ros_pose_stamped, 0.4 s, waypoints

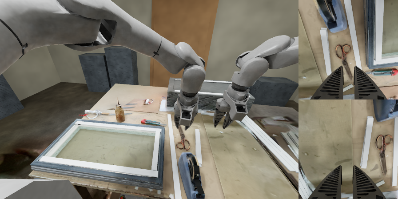R 242 -332 134, 18 -5 -98, 23 97 -1, 33. L 239 -134 128, 26 -6 -96, 27 96 1, 32. Base. Camera -234 28 573, 86 1 -51, 1 -100 -1
right_pose: {position: {x: 0.2415, y: -0.3318, z: 0.1335}, orientation: {x: 0.115, y: 0.989, z: -0.015, w: 0.091}}
right_gripper: {position: 0.0327}
left_pose: {position: {x: 0.2393, y: -0.1343, z: 0.1277}, orientation: {x: 0.137, y: 0.982, z: -0.013, w: 0.133}}
left_gripper: {position: 0.0319}
base: {forward: 0.0000, left: 0.0000, turn_left: 0.000}

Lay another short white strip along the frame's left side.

right_pose: {position: {x: 0.2548, y: -0.3922, z: 0.1335}, orientation: {x: 0.126, y: 0.988, z: -0.013, w: 0.091}}
right_gripper: {position: 0.0336}
left_pose: {position: {x: 0.2333, y: -0.1817, z: 0.1173}, orientation: {x: 0.137, y: 0.982, z: -0.013, w: 0.133}}
left_gripper: {position: 0.0336}
base: {forward: 0.0000, left: 0.0002, turn_left: 0.000}
